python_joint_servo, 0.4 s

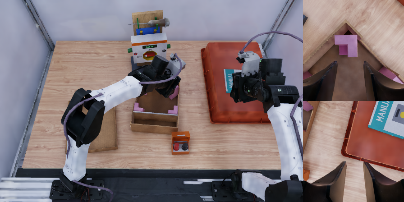R joints -1 67 70 -50 -12 -12, 299 -286 231, 67 19 -71, 27 -96 -1, 29. L joints -40 117 91 -16 7 7, 406 -51 101, 48 -55 -68, -76 -65 0, 43. Camera -164 10 947, 51 2 -86, 1 -100 -1
right.servo_j([-0.025, 1.165, 1.215, -0.866, -0.213, -0.209])
right.gripper.move(0.029)
left.servo_j([-0.700, 2.045, 1.582, -0.287, 0.119, 0.116])
left.gripper.move(0.043)

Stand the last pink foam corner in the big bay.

left.servo_j([-0.709, 2.060, 1.592, -0.314, 0.115, 0.107])
left.gripper.move(0.044)
